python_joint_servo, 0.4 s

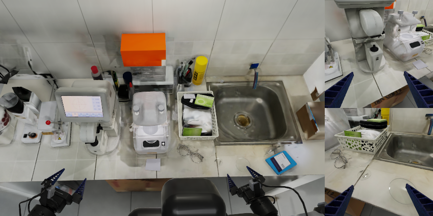R joints -39 -100 117 -128 91 67 61, 278 -321 57, 91 32 -27, 33 -94 0, 103. L joints 85 58 48 -125 10 -42 30, 242 405 209, 88 -40 -25, -40 -91 2, 103. Camera 11 52 1196, 48 -2 -88, -2 -100 1
right.servo_j([-0.689, -1.745, 2.034, -2.235, 1.585, 1.176, 1.067])
right.gripper.move(0.103)
left.servo_j([1.486, 1.010, 0.837, -2.174, 0.169, -0.739, 0.531])
left.gripper.move(0.103)

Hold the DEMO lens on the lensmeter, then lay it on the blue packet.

right.servo_j([-0.707, -1.725, 2.029, -2.254, 1.545, 1.161, 1.027])
right.gripper.move(0.091)
